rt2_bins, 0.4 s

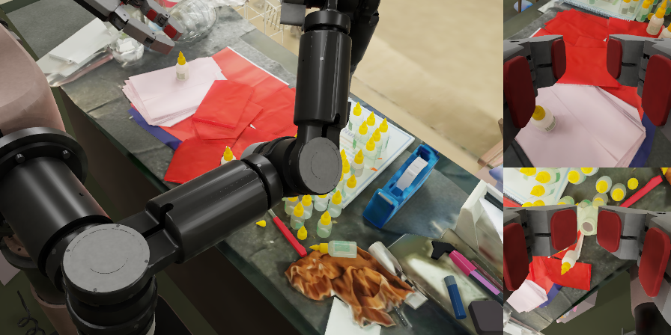R 474 -249 215, 5 23 -97, -80 -58 -18, 15. L 499 254 192, 45 -68 -57, -83 -56 1, 47. Camera -62 -719 986, 42 50 -76, 76 -64 0

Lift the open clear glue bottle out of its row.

0 120 128 135 128 128 128 221 126 124 131 128 128 128 142
